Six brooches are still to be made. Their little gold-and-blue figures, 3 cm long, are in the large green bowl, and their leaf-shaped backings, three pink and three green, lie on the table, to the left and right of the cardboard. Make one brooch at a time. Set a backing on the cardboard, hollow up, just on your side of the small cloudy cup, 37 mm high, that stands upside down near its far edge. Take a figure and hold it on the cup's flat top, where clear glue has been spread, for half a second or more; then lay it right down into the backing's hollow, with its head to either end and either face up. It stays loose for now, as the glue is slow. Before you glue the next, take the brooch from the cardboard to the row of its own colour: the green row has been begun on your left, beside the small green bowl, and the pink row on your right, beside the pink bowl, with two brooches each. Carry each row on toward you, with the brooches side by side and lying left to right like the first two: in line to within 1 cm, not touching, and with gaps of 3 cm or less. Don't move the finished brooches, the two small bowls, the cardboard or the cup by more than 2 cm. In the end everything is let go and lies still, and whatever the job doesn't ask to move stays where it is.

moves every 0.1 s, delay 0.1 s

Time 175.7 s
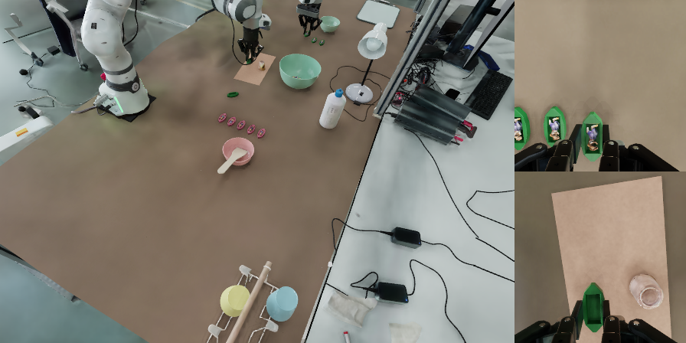C555 R503709574500600500590500456025e432572510 L586711648500600502410499544025e532557702

R506516509 L505515500
R506516508 L505515499
R506514509 L505512499
R506512509 L505509499
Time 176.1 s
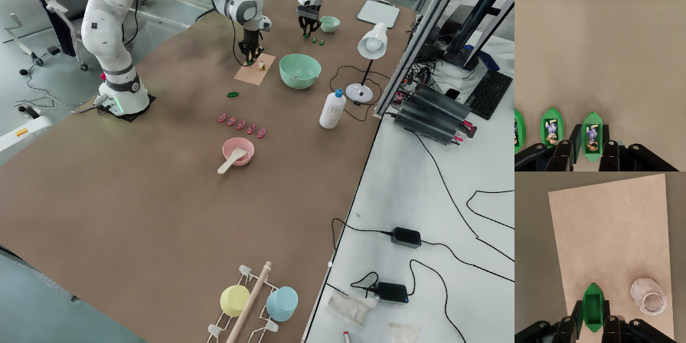C555 R503712574500600499590500456025e434573510 L586713648499600502410498544025e534558701

R506509510 L506506499
R506508510 L506504500
R505508510 L504504500
R505508510 L502503501
